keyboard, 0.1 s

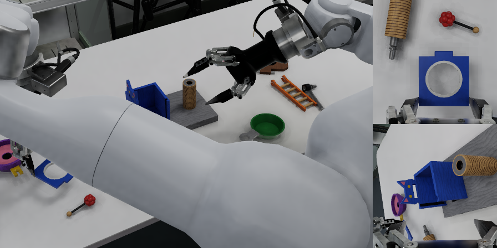R 23 686 884, -84 53 -7, 53 85 8, 88. L -275 755 743, 3 100 -1, -52 1 -85, 65. Camera 807, 0 66 75, 100 0 0

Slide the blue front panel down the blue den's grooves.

R> d1 f1 i5 q2 j1 L> d13 r9 w9 i5 e2 j4 x41
